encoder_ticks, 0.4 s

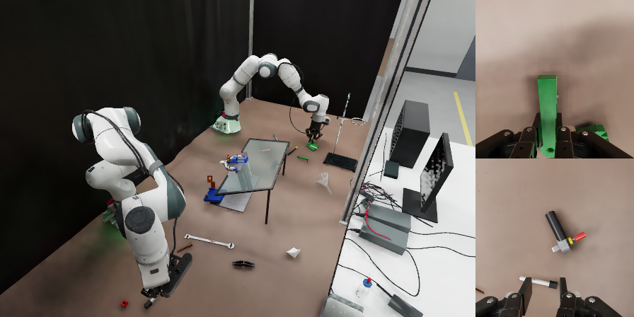R joints -11 13 -20 -102 6 112 -37, 533 -824 280, -4 5 -100, 3 -100 -5, 36. L joints 4 39 9 -104 -20 136 -51, 614 652 20, -4 -16 -99, 98 -21 0, 19. Camera 954 -1103 1122, -39 70 -60, 88 48 0
1922,2200,1822,890,2112,3317,1631,36,2097,2489,2149,870,1819,3594,1471,19

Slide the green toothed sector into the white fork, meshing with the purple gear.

1944,2167,1835,854,2067,3310,1604,52,2090,2459,2157,867,1827,3564,1457,0
